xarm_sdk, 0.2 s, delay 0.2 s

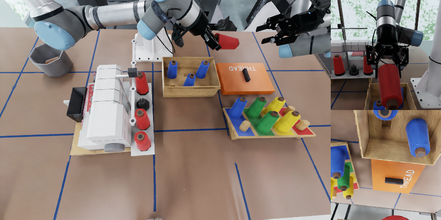R 306 274 299, 1 78 -63, -99 -7 -9, 64. L 309 445 342, -2 -93 -37, -100 2 0, 70. Camera 801 6 705, -41 7 -91, 6 100 5
right.set_servo_cartesian([305.6, 273.8, 298.8, -171.6, 50.5, -79.7])
right.set_gripper_position(626)
left.set_servo_cartesian([308.8, 445.0, 341.6, -179.8, -68.0, -91.4])
left.set_gripper_position(679)

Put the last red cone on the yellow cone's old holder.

right.set_servo_cartesian([303.2, 281.0, 302.8, -180.6, 52.1, -91.5])
right.set_gripper_position(233)
left.set_servo_cartesian([308.2, 429.6, 334.4, -179.8, -67.9, -91.3])
left.set_gripper_position(683)
